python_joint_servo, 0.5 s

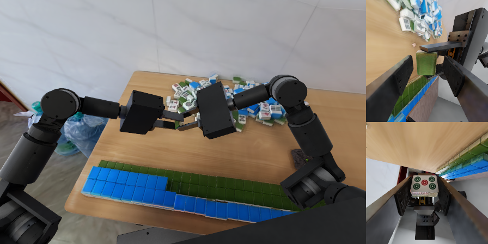R joints 133 -87 63 93 64 -80 -43, 488 -84 137, 15 85 -50, -99 10 -14, 36. L joints -123 -104 129 -86 -55 72 -39, 489 -66 143, -3 -89 -45, -17 -44 88, 45. Torso joints 467. Base. Head -12 52. Camera 149 -17 589, 60 -13 -79, -20 -98 1
right.servo_j([2.320, -1.527, 1.107, 1.618, 1.110, -1.400, -0.743])
right.gripper.move(0.036)
left.servo_j([-2.141, -1.808, 2.243, -1.496, -0.962, 1.250, -0.683])
left.gripper.move(0.045)
torso.move(0.467)
base.move(0.000, 0.000, 0.000)
head.move(-0.210, 0.906)

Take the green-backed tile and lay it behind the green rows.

right.gripper.move(0.032)
left.servo_j([-2.163, -1.765, 2.311, -1.482, -1.008, 1.181, -0.697])
left.gripper.move(0.034)
head.move(-0.209, 0.905)
